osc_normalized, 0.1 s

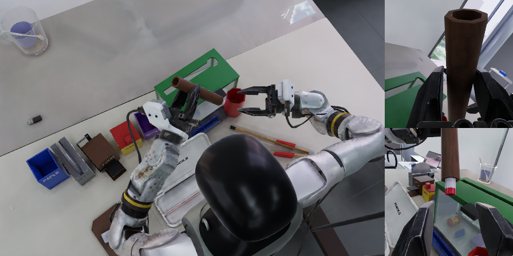R 242 -178 164, 51 86 0, 85 -51 14, 39. L 290 -66 255, 62 -77 16, -70 -45 56, 25. Camera -51 124 968, 34 -19 -92, -49 -87 0

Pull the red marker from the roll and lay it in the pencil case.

[0.019, 0.033, 0.003, 0.000, 0.000, 0.000, 0.21, 0.000, 0.000, 0.000, 0.000, 0.000, 0.000, 1.00]
